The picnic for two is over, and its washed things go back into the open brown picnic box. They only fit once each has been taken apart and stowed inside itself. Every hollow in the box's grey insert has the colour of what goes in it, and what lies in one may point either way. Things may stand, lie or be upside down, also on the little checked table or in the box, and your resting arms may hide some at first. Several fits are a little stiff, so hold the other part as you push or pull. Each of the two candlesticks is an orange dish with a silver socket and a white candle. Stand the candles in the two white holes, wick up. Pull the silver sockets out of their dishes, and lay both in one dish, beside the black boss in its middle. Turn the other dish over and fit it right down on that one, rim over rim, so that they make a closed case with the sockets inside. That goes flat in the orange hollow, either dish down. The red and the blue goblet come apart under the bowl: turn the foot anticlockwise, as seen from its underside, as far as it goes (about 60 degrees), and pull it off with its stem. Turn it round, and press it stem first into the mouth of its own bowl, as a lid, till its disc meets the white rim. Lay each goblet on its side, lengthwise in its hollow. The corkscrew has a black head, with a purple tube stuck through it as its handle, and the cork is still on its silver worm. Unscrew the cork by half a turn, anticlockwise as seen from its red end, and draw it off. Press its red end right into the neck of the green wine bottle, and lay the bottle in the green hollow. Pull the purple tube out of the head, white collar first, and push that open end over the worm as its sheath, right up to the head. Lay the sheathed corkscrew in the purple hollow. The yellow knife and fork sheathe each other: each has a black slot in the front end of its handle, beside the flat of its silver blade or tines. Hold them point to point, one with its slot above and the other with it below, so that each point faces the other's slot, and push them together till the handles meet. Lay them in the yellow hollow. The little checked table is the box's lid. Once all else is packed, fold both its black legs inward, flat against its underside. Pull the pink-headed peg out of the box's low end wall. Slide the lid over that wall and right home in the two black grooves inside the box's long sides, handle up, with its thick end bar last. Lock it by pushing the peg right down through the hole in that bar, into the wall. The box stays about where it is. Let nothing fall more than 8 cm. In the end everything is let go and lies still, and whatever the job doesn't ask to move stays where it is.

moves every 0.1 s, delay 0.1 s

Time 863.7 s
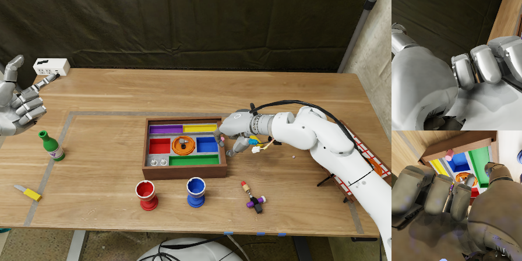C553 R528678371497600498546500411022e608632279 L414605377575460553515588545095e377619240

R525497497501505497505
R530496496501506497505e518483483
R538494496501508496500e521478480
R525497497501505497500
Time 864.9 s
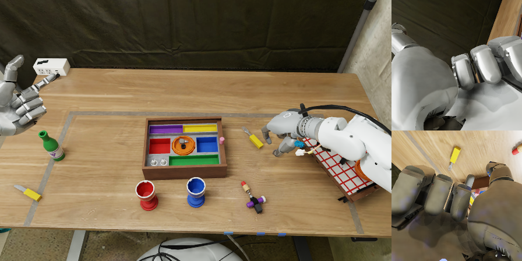C553 R561673369509600501524499403026e621618262 L414605377575460553515588545095e377619240

R524502495500505497500e499506487
R531500496501506497500e498510484
R537498497501508497500
R524500497500505498500
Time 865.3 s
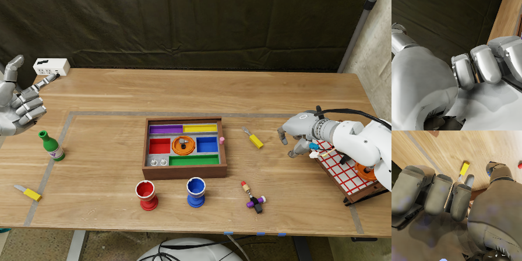C553 R574672368514599502515500401026e621620255 L414605377575460553515588545095e377619240

R524501497501505498500
R531501496501507497500e498507485
R537501496501508496500e498508484
R523501497501505498500
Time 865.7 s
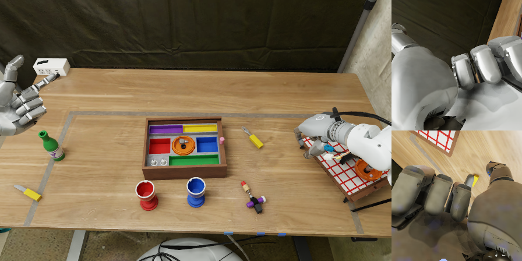C553 R586672367518598502506501400026e621621250 L414605377575460553515588545095e377619240

R524502497501505498505
R531502497501507497505
R538502497501508497500
R524502497500505498500
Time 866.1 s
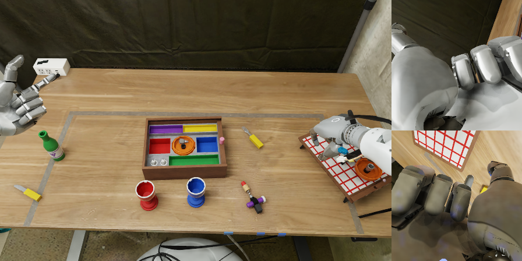C553 R597673366522597502498502400030e621622246 L414605377575460553515588545095e377619240

R524503497500505498500
R530503497501507497500
R538504497502509497500
R524503497501505498500
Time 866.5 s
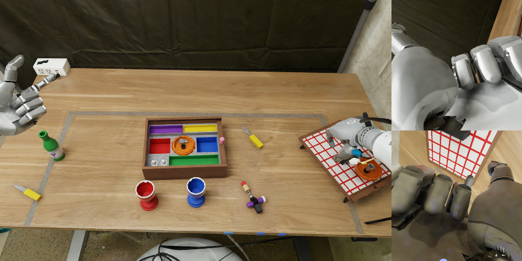C553 R608673365526596501489504401031e620623243 L414605377575460553515588545095e377619240

R524504497501505498500
R531504498501507497500
R537506497501508497500
R524503498501505498500
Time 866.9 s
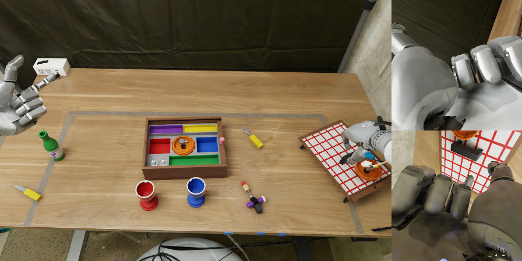C553 R620675365530595499481505402031e620624240 L414605377575460553515588545095e377619240

R521504498501505498500
R521505499501505498500
R522506498501505498500
R517504498501504499500
